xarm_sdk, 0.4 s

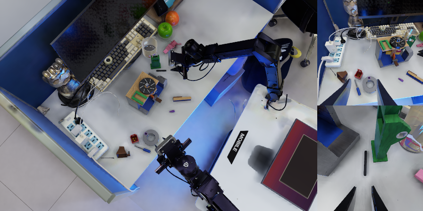R 491 -183 40, 60 37 -71, 53 -85 0, 21. L 336 208 292, 86 -26 -45, -29 -96 1, 36. Camera 269 337 1332, 14 -23 -96, -86 -50 0
right.set_servo_cartesian([490.7, -183.2, 40.0, -179.8, -44.8, 31.5])
right.set_gripper_position(206)
left.set_servo_cartesian([335.6, 208.3, 291.6, 178.3, -63.5, -15.1])
left.set_gripper_position(349)

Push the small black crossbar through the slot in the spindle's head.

right.set_servo_cartesian([499.2, -173.6, 31.1, -179.8, -44.8, 31.5])
right.set_gripper_position(205)
left.set_servo_cartesian([335.9, 208.2, 292.3, 178.3, -63.6, -15.1])
left.set_gripper_position(360)
